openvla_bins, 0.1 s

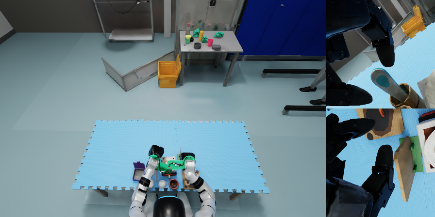R 127 369 997, -7 82 56, -18 -56 81, 27, tips -3 65 134, -3 100 132, -43 38 56. L -46 322 1080, -32 37 87, -59 64 -49, 42, tips 9 -61 134, 7 -108 136, -38 -38 66. Camera 1182, -3 -64 -77

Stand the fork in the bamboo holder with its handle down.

128 128 128 128 128 128 82 128 128 128 128 128 128 128 128 128 128 128 128 127 128 129 119 128 128 128 128 128 128 128 128 128
